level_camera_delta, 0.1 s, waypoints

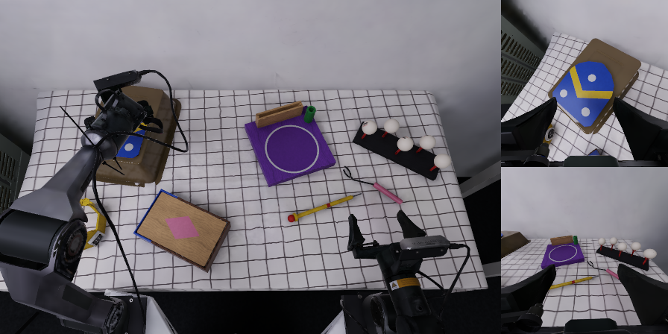R 283 677 184, -10 25 96, 100 3 9, 100. L -309 670 420, -40 81 42, 85 17 50, 92. Camera 850, 1 91 41, 100 -1 0

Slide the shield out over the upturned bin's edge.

L502521531501490507499
